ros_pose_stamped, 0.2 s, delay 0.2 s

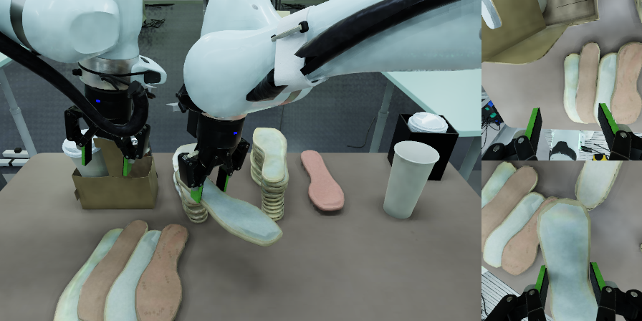R 427 72 150, -1 18 -98, 65 -75 -14, 56. L 451 261 190, -3 22 -97, -14 -97 -22, 73. Camera -81 16 562, 83 0 -56, -1 -100 0
right_pose: {position: {x: 0.4265, y: 0.0717, z: 0.1499}, orientation: {x: -0.934, y: -0.345, z: -0.029, w: 0.087}}
right_gripper: {position: 0.0558}
left_pose: {position: {x: 0.4514, y: 0.2612, z: 0.1905}, orientation: {x: -0.991, y: 0.070, z: 0.025, w: 0.111}}
left_gripper: {position: 0.0728}

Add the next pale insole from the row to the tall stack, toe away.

right_pose: {position: {x: 0.4776, y: 0.0287, z: 0.1618}, orientation: {x: -0.762, y: -0.644, z: -0.039, w: 0.051}}
right_gripper: {position: 0.0159}
left_pose: {position: {x: 0.4515, y: 0.2612, z: 0.1906}, orientation: {x: -0.991, y: 0.070, z: 0.025, w: 0.111}}
left_gripper: {position: 0.0737}
